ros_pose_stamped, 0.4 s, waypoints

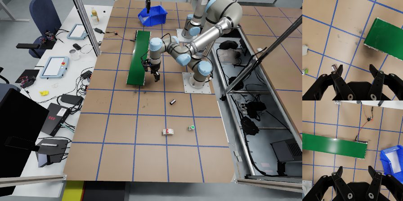R 494 -206 352, 6 -1 -100, 11 -99 1, 87. L 422 480 204, 0 4 -100, 36 -93 -4, 88. Camera 465 1135 1015, -2 -48 -88, -100 -1 4
right_pose: {position: {x: 0.4944, y: -0.2062, z: 0.3523}, orientation: {x: 0.998, y: 0.055, z: 0.028, w: 0.006}}
right_gripper: {position: 0.0874}
left_pose: {position: {x: 0.4219, y: 0.4803, z: 0.2042}, orientation: {x: -0.983, y: -0.181, z: -0.002, w: 0.018}}
left_gripper: {position: 0.0876}

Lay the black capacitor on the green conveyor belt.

left_pose: {position: {x: 0.3133, y: 0.5755, z: 0.1381}, orientation: {x: -0.954, y: -0.298, z: 0.000, w: 0.008}}
